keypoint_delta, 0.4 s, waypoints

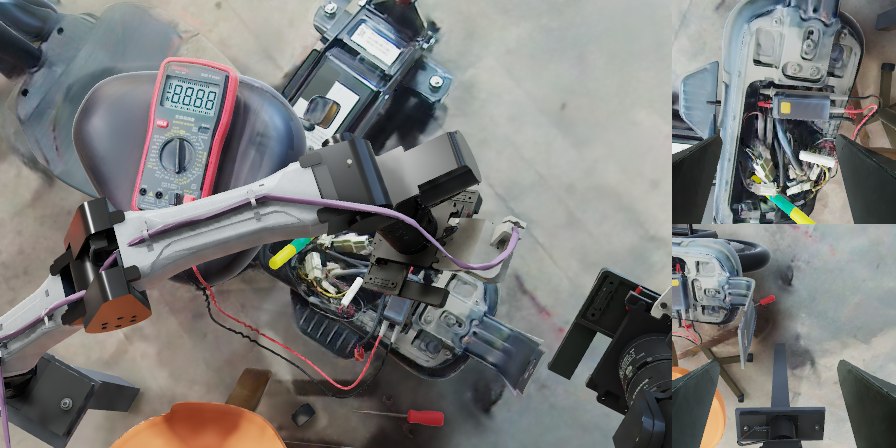R 262 686 62, 25 86 45, 89 -1 -46, 86. L 102 875 202, 49 84 -23, -38 -4 -93, 86. Camera 993, 0 96 27, 100 0 0

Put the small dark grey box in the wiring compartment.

done
